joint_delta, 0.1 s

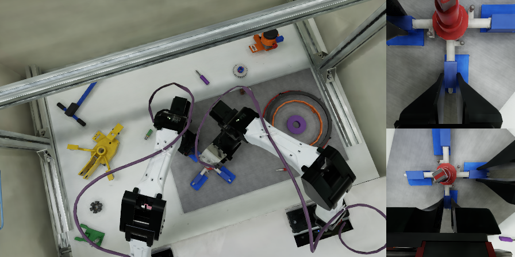R joints 31 122 88 -58 -33 -92, 302 -54 30, -30 44 -85, 84 54 -1, 17. L joints -31 134 108 -67 10 -64, 334 43 32, -12 -13 -98, -56 83 -4, 17. Camera 233 70 956, 18 -5 -98, -28 -96 0

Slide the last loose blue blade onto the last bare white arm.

R502500509495518492483 L501502499485489501483
